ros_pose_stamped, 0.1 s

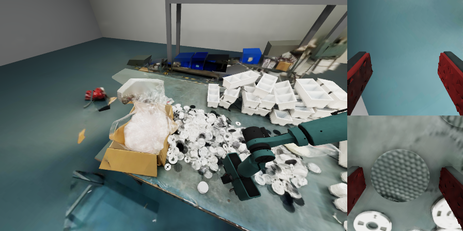R 527 -254 12, 0 0 -100, 99 15 0, 52. L 504 724 290, 7 73 -68, 25 -67 -70, 46. Base. Camera 390 -1 600, 70 0 -72, 0 -100 0
right_pose: {position: {x: 0.5269, y: -0.2540, z: 0.0121}, orientation: {x: -0.651, y: -0.759, z: 0.001, w: 0.000}}
right_gripper: {position: 0.0520}
left_pose: {position: {x: 0.5038, y: 0.7238, z: 0.2895}, orientation: {x: -0.911, y: -0.104, z: -0.081, w: 0.392}}
left_gripper: {position: 0.0462}
base: {forward: 0.0000, left: 0.0000, turn_left: 0.000}

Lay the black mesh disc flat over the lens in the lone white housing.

right_pose: {position: {x: 0.5267, y: -0.2535, z: 0.0122}, orientation: {x: -0.651, y: -0.759, z: 0.001, w: 0.000}}
right_gripper: {position: 0.0436}
left_pose: {position: {x: 0.5038, y: 0.7238, z: 0.2894}, orientation: {x: -0.911, y: -0.104, z: -0.081, w: 0.391}}
left_gripper: {position: 0.0445}
